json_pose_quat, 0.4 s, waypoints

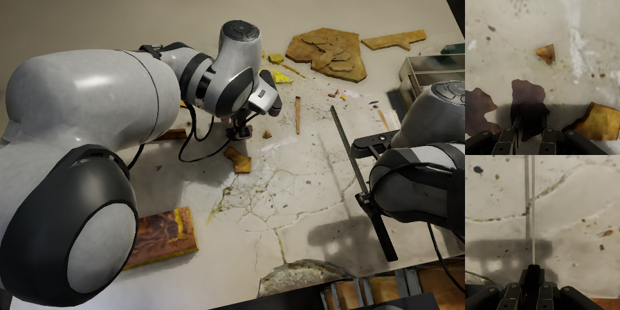R 265 -331 97, -20 0 -98, 4 -100 0, 17. L 568 -76 28, -2 0 -100, -100 -4 2, 26. Camera 147 21 772, 43 -8 -90, -19 -98 0
{"right": {"position": [0.265, -0.331, 0.097], "rotation": [0.000, -0.994, -0.022, 0.103], "gripper": 0.017}, "left": {"position": [0.568, -0.076, 0.028], "rotation": [0.008, 0.723, -0.691, -0.009], "gripper": 0.026}}

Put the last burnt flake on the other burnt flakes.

{"right": {"gripper": 0.000}, "left": {"position": [0.574, -0.083, 0.018], "rotation": [-0.001, 0.721, -0.693, -0.003], "gripper": 0.015}}
